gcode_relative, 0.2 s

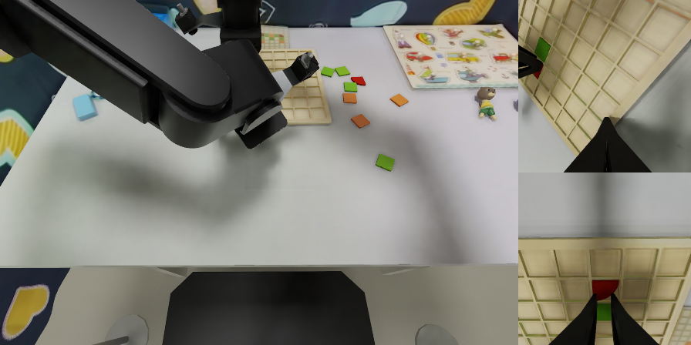R 627 56 19, -1 1 -100, 100 2 -1, 13. L 494 39 19, 53 -1 -85, -71 -55 -44, 0. Base. Camera 217 25 320, 49 0 -87, 0 -100 0

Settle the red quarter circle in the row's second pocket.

T1 G91 G1 X0.0 Y-0.4 Z0.5 A0.0 B0.0 C0.0 S14.8
